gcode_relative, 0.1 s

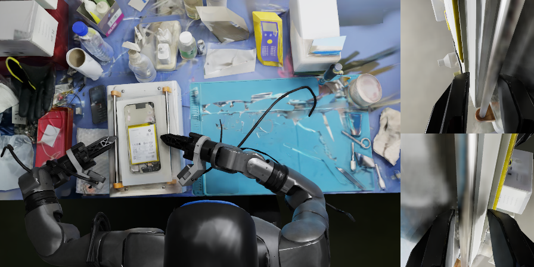R 217 125 112, 32 89 -32, 0 34 94, 22. L 219 258 117, 51 -81 -28, -1 32 -95, 20. Camera 145 -12 847, 11 8 -99, -3 -100 -8

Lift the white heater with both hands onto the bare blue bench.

T1 G91 G1 X-1.6 Y-4.4 Z1.0 A0.0 B0.0 C0.0 S32.7
T2 G91 G1 X-2.2 Y3.9 Z0.8 A0.0 B0.0 C0.0 S18.9
